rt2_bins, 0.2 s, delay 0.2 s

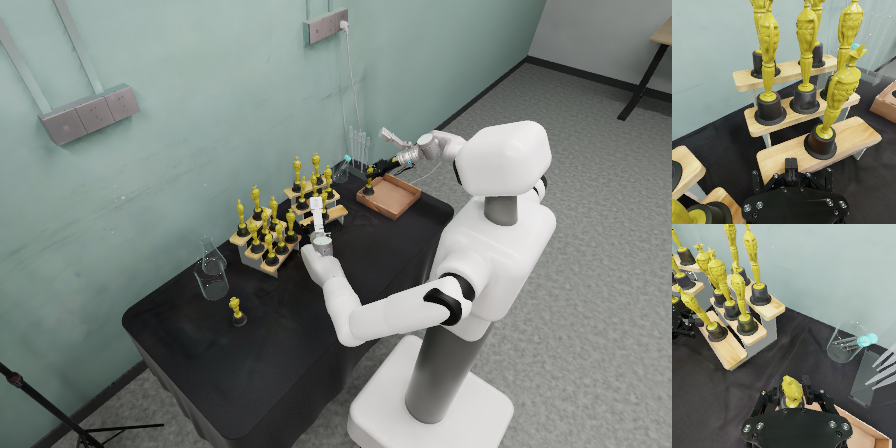R 575 -344 163, 73 42 -54, 51 -86 1, 29. L 627 -50 71, 71 -60 -37, -64 -77 -1, 0. Camera -118 752 1115, 45 -57 -69, -78 -62 0

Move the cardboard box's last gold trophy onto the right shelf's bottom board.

0 129 171 134 128 127 133 255 128 128 128 128 128 128 255
